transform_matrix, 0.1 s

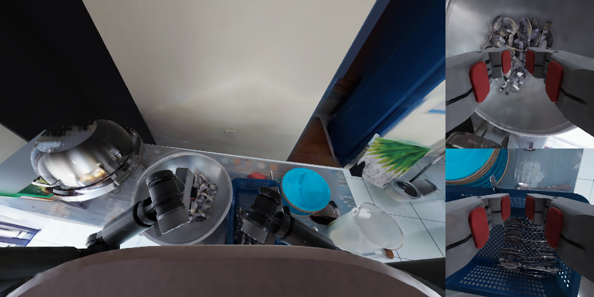R 279 -277 170, 10 -37 -93, -99 2 -11, 31. L 367 144 228, 29 0 -96, -95 10 -29, 31. Base. Head 0 50. Camera 78 0 943, 63 0 -77, 0 -100 0
right matrix: -0.062 -0.993 0.096 0.279 -0.930 0.023 -0.367 -0.277 0.362 -0.112 -0.925 0.170; gripper: 0.031
left matrix: -0.100 -0.951 0.291 0.367 -0.995 0.104 -0.002 0.144 -0.028 -0.290 -0.957 0.228; gripper: 0.031
base: 0.000 0.000 0.000
head: 0.000 0.878

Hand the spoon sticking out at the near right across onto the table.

right gripper: 0.033
left matrix: -0.099 -0.952 0.291 0.367 -0.995 0.103 -0.001 0.144 -0.029 -0.290 -0.957 0.228; gripper: 0.028
